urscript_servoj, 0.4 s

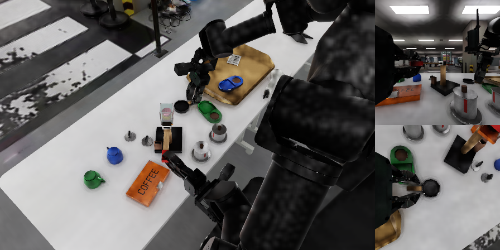R joints -63 -23 90 -56 -34 40 32, 516 -141 26, 11 24 -97, 91 -41 0, 28. L joints 2 44 -65 -98 -35 44 54, 354 207 134, 99 -12 0, 0 0 -100, 16. Camera 5 535 918, 38 -48 -79, -78 -62 0
servoj([-1.0926, -0.3963, 1.5633, -0.9741, -0.6001, 0.6918, 0.5547]) # right
rq_move(180) # right
servoj([0.0426, 0.7712, -1.1389, -1.7118, -0.6179, 0.7765, 0.9495]) # left
rq_move(213) # left

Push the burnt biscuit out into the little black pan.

servoj([-1.0772, -0.3687, 1.5613, -0.9227, -0.5965, 0.6693, 0.5552]) # right
rq_move(255) # right
rq_move(255) # left
